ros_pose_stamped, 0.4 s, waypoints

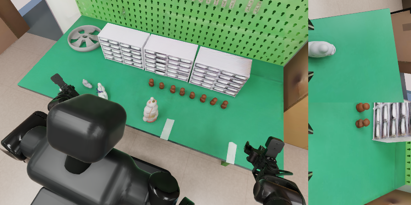R 395 -562 194, 76 2 -64, 3 -100 0, 53. L 353 572 76, 25 74 -62, 95 -32 1, 58. Camera -16 -218 1040, 46 20 -87, 39 -92 0
right_pose: {position: {x: 0.3954, y: -0.5621, z: 0.1943}, orientation: {x: -0.907, y: -0.013, z: -0.422, w: 0.007}}
right_gripper: {position: 0.0527}
left_pose: {position: {x: 0.3531, y: 0.5721, z: 0.0758}, orientation: {x: -0.729, y: -0.528, z: -0.356, w: 0.252}}
left_gripper: {position: 0.0579}

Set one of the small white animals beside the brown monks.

right_pose: {position: {x: 0.3954, y: -0.5618, z: 0.1943}, orientation: {x: -0.906, y: -0.013, z: -0.422, w: 0.006}}
right_gripper: {position: 0.0536}
left_pose: {position: {x: 0.3536, y: 0.5820, z: 0.0668}, orientation: {x: -0.729, y: -0.527, z: -0.355, w: 0.255}}
left_gripper: {position: 0.0584}
